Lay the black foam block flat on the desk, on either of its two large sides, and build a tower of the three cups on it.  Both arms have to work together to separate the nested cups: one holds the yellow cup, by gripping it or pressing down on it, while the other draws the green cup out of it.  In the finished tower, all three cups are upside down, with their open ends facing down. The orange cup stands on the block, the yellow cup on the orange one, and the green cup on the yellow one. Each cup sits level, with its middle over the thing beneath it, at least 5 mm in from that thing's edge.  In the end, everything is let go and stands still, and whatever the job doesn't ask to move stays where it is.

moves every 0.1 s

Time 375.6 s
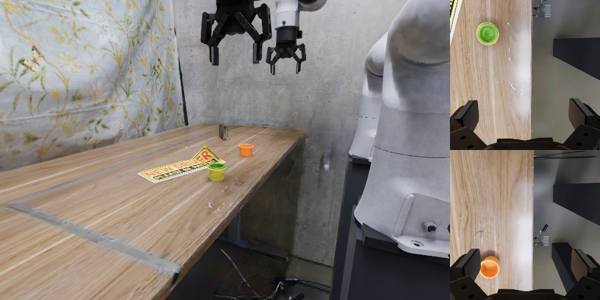C514 R558490499502600499590497457085e664404451 L506491386501600501591499460085e613404337

R495503505500498500475 L501503507500493500500
R489505510500495500475 L502507514500487500500
R479510518500492500476 L505513528500482500500
R471516526500490500491 L507520540500481500500
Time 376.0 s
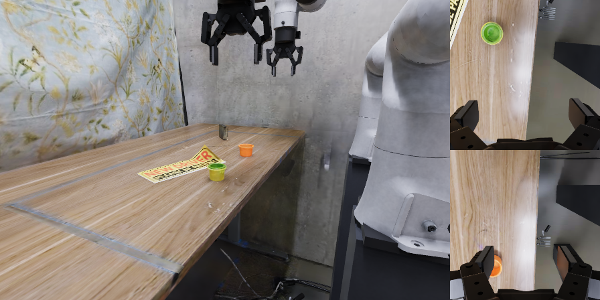C514 R555491501500600500592499461060e662403452 L507491390500600501595500470085e613404338

R466520532500489499500 L508526547500481499500
R471519529500491498500 L507525538500485498500
R470520529499491497500 L506527538501485498500
R468520530500490497500 L506527540501483498500
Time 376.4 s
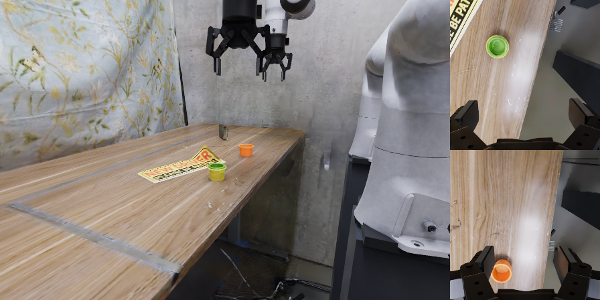C514 R547495508500600499595500468060e651399458 L508496401499600500599501484085e609402342

R465520532500489498500 L507527544502481498500
R471517527500491498500 L507523538501485498500
R471518528500491498500 L507524540501485498500
R469519529501490498500 L506524542501484498500
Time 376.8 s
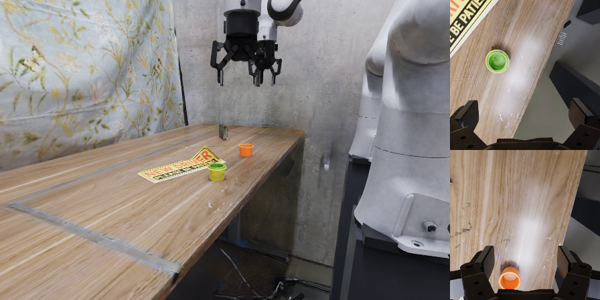C514 R539500515501600499597499476060e639396464 L510502410498600499600502499085e604400347

R466520531501489499500 L506525547502482498500
R471517526501491499500 L506521540502485497500
R470519526501491499500 L506523542502485497500
R469521527501490499500 L506524543501484497500
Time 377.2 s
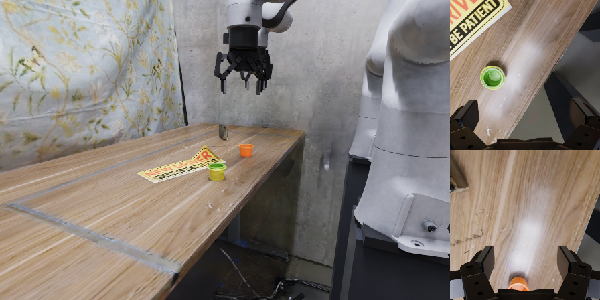C514 R531504522500600499599499484060e628396470 L512508421498600500599502514085e598398352

R466522530501489499500 L506526547501482497500
R471519525500490499500 L506523540501485497500
R470521526500490499500 L505525541501485497500
R468522526500490499500 L504526541501483497500
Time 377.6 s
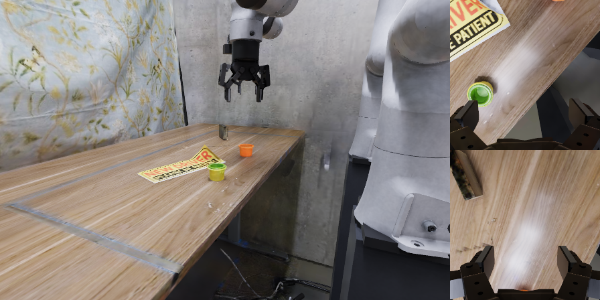C514 R524509530501600500600499493060e618398475 L514513432499600500596501528085e591397357

R465524528500489500500 L503528544501481498500
R470520523500492500500 L502524536501485498500
R469523524499492500500 L501526537500485498500
R468524525499491500500 L500528537499485499500
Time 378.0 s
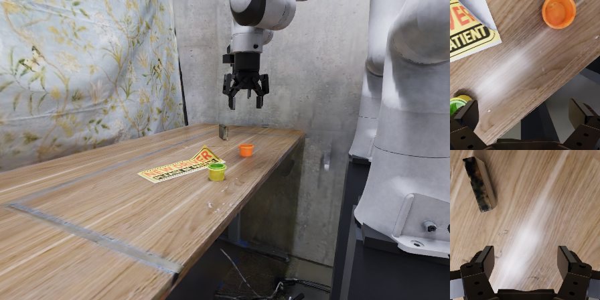C514 R516514536501600501600499502060e608401480 L517519443500600501590500543085e582397363

R465526527499490500500 L499530541499483500500
R470522524499492500500 L500527535499486499500
R470525525498492500500 L501529537500486498500
R470528526498491501500 L501531537500485498500
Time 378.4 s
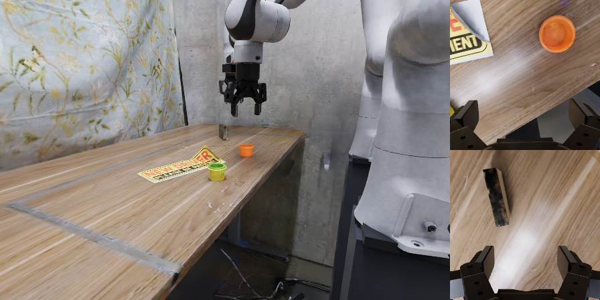C514 R509520542502600501599498510060e599405484 L518526452499600501583500556085e571398369

R468530528498490501500 L501534541500483499500
R473526523499492501500 L502529535500486499500
R476526519499492501500 L505532537500486498500
R479525515499491501500 L504535536500485498500
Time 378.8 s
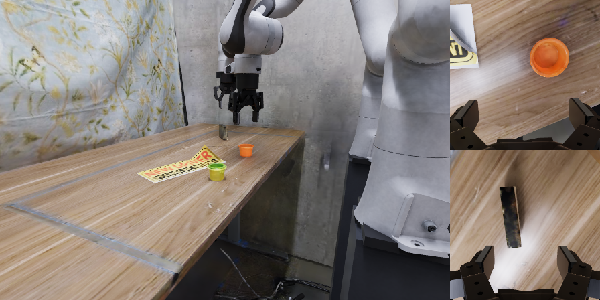C514 R502527549502600501598498518060e591411489 L519533461500600500573500568085e561402375

R481523512498491501500 L503535535500484499500
R483520510498492502500 L502534532500486499500
R487517508498493502500 L501533526500486500500
R490514505499494502500 L499529521500487500500
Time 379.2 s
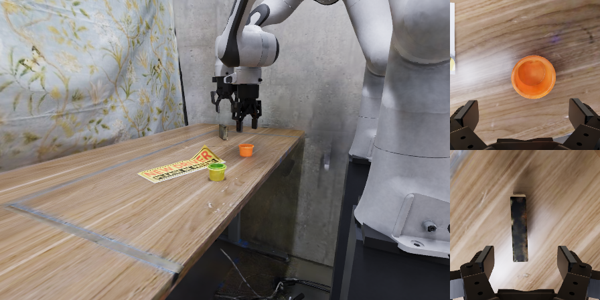C514 R499531551502600501597498526060e587415492 L520541469500600500563499578085e553407382

R492511503499495501500 L498526516500488500500
R494509501499496501500 L497522513500489500500
R494508501499497501500 L497518511500491501500
R495508502499497501500 L497516510500492501500
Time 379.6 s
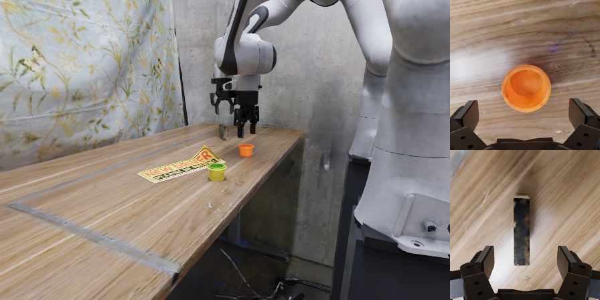C514 R498533551501600501596498529060e586416492 L520546472501600500554499584085e550410386

R495507502499497501500 L498515508500490501500
R496507502 L498516507500488501500
R496506502 L498516506499487501500
R496506502 L498515505499490501500
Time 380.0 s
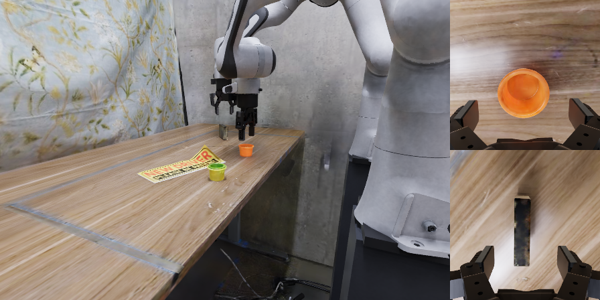C514 R498533551502600501595498530060e586416493 L521549473501600500545499589085e549411387

R496505502 L498512504500493501500
R496505502 L497509504500496501500
R496505502 L497507503
R497504501 L497506503
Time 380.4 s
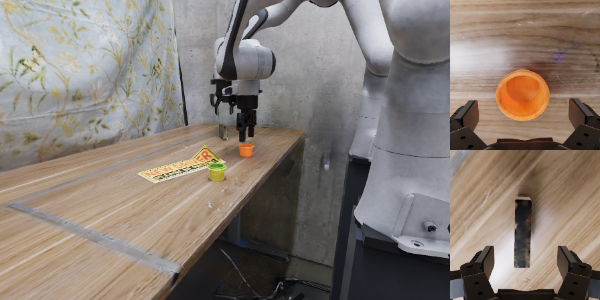C514 R498534552501600501595498530060e586416493 L521550473501600500542499591085e548412388

R497504501 L498506503
R497503501 L498506503
R497503501 L498507503
R497503501 L498507503
R497503501 L498507503
R497503501 L498507503
R498503500 L498507503
R498503500 L499506503
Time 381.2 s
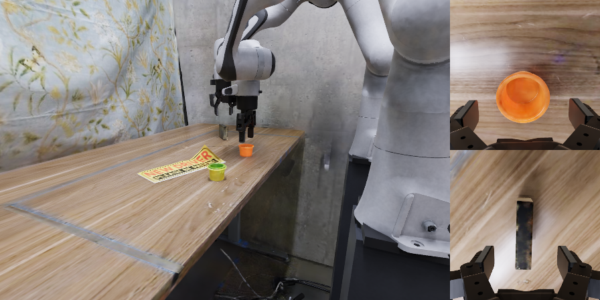C514 R498534552501600501595499531060e585417493 L520550474501600500541500591085e548412389

L499505503
L499503502
hold
hold
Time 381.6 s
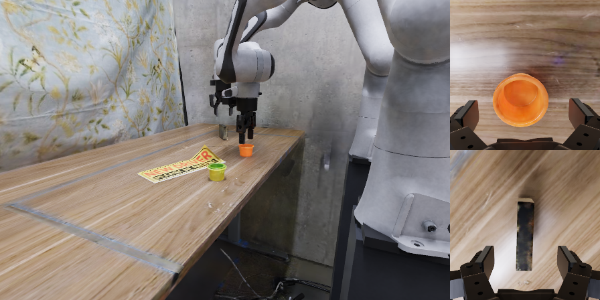C514 R497535552501600500595499531060e585417494 L520552474501600500541500591085e547413390

hold
hold
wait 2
R500512500500501500500 L500507498
R500525500 L500516497
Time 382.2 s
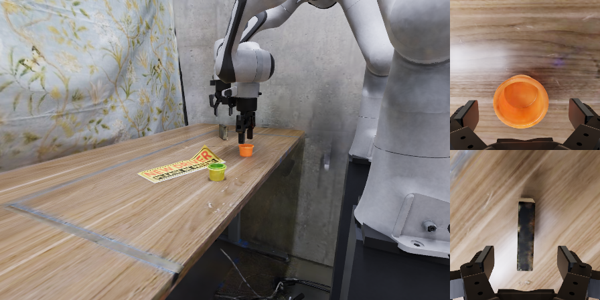C514 R497535552500600500595500531060e584418494 L520552474500600500541500591085e547414390

R500537500500502500500 L501520497
R501545500500503500500 L502521497
R502541500 L502516498
R502534500 L502509498
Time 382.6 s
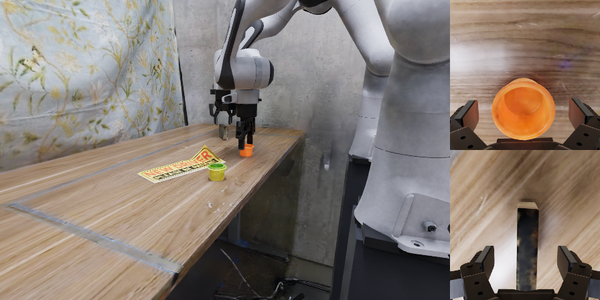C514 R497547552500600500595500530060e581422496 L520557474500600500541500591085e546416392

R501519499 L500503499
R500507499
hold
R499496499
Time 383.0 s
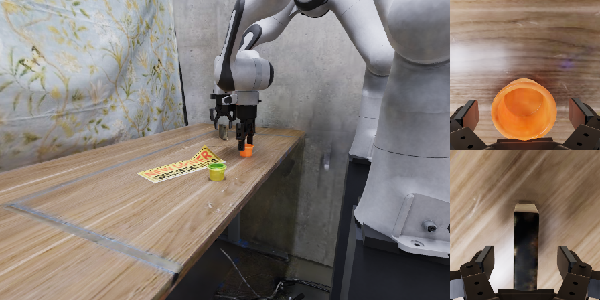C514 R497551552500600500595500530060e579424497 L520558473501600500541500591085e545416392

R500496499
R501497499
R502497499500502500460
R502497499500502500460
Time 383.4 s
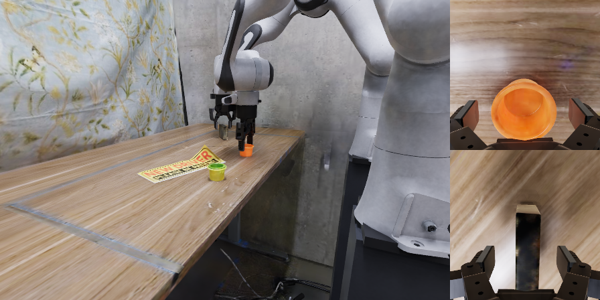C514 R497551553500600500596500529051e579424497 L520558473500600500541500591085e545416392

R502498498500502500460 L500498500500500501460
R502498498500502500460 L500498500500500501460
R502498498500502500473 L501498500500500500460
R502498498500501500481 L501499499500500500460
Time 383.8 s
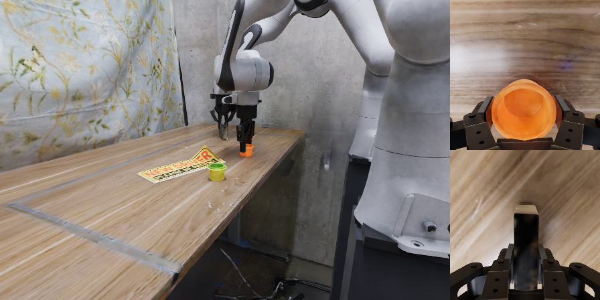C514 R497551553500600500596500529019e579424497 L520558474500600500541500591054e545416392

R502492498500501499481 L501499499500500500460
R503486497500501499481 L501499498500500500460
R507474491498500503490 L501496498500500500460
R511463484496498506490 L501493498
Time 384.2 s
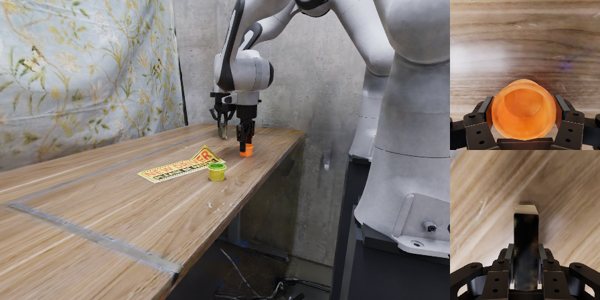C514 R496548552498600500596502528019e581422497 L520558474500600500541500591054e545416392

R515464482496497506490 L501493498
R524465473494494510490 L501484499505500497490
R530470466492493514490 L501476499510500495490
R529478468493493514490 L501475498511500494490
